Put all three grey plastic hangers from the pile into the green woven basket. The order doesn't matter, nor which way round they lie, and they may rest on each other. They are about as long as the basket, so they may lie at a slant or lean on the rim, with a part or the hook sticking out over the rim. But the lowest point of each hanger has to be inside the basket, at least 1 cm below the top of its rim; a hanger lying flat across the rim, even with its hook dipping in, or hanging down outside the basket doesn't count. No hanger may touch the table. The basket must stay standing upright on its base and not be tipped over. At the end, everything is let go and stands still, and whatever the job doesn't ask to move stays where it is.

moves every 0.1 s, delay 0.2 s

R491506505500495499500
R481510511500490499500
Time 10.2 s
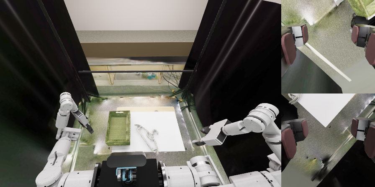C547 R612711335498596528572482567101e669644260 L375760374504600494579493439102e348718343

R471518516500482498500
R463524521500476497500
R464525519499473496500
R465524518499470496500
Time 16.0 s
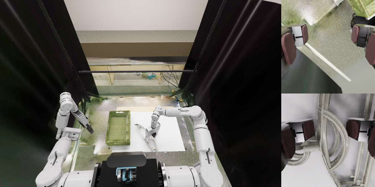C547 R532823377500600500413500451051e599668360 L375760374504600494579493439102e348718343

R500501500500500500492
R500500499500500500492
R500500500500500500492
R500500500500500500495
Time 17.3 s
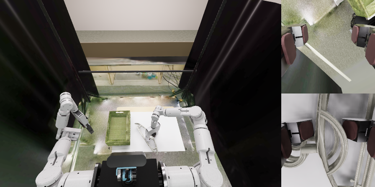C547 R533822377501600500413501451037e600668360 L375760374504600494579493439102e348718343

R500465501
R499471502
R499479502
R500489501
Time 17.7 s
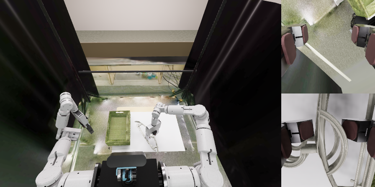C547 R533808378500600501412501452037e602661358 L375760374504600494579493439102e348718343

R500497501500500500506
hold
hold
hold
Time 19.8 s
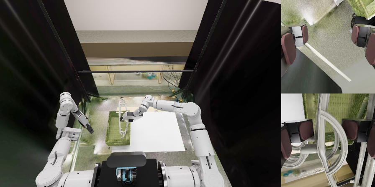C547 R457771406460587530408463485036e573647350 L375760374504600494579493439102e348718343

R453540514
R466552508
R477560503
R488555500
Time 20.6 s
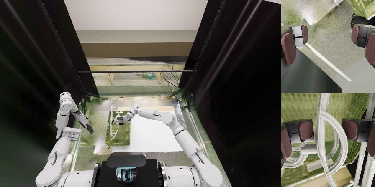C547 R434806412460586530409462486036e549676353 L375760374504600494579493439102e348718343

R500509499
R500505500
hold
hold
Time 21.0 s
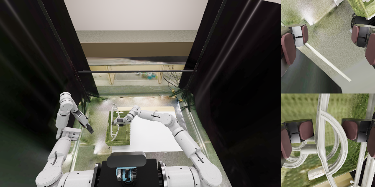C547 R434809413459586530409462486036e548679353 L375760374504600494579493439102e348718343

hold
hold
R500500500500500500540
R500500500500500500540
R500500500500500500537
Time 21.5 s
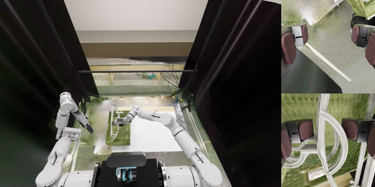C547 R434809413459586530409462486044e548679353 L375760374504600494579493439102e348718343

R500500499500500500519
R500500500500500500505
hold
hold
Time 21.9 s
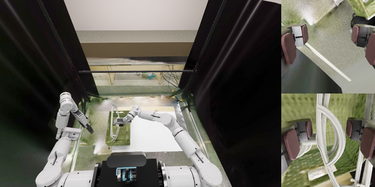C547 R434809413459586530409462486086e548679353 L375760374504600494579493439102e348718343

hold
hold
R503493497
R506486495
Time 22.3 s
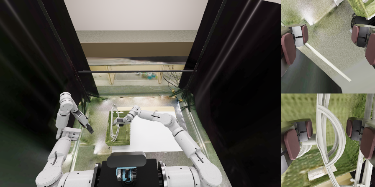C547 R434809413459586530409462486085e549677353 L375760374504600494579493439102e348718343

R511474493
R515465490
R519453487500500500512
R522444485500500500512
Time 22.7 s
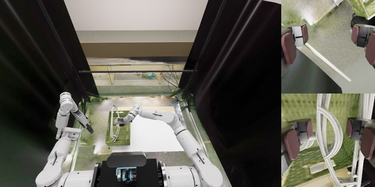C547 R438800409459586530409462485085e554668352 L375760374504600494579493439102e348718343

R520443488501500500508
R517446490501500500505
R512459494e519476493
R507473497e512486496
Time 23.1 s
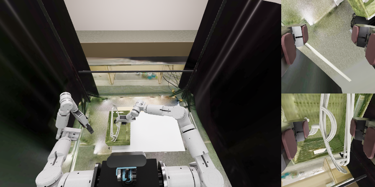C547 R446777403459586530409462485101e563651350 L375760374504600494579493439102e348718343

R502487498
R501496500
hold
hold
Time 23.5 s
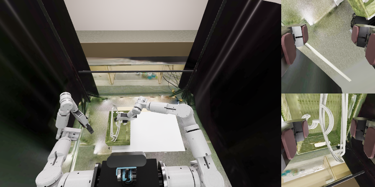C547 R448770402459586531409462485101e567645348 L375760374504600494579493439102e348718343

hold
hold
hold
hold
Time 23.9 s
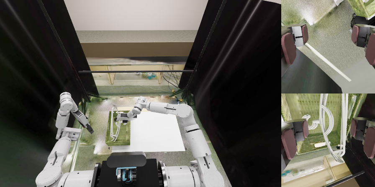C547 R448770402459586531409462485101e567645348 L375760374504600494579493439102e348718343

hold
hold
hold
hold
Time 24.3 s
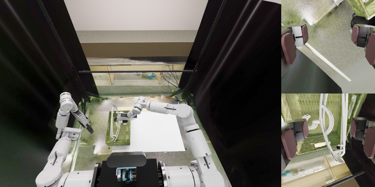C547 R448770402459586531409462485101e567645348 L375760374504600494579493439102e348718343

hold
hold
hold
hold
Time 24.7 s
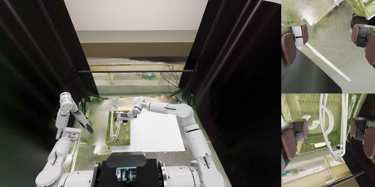C547 R448770402459586531409462485101e567645348 L375760374504600494579493439102e348718343

done
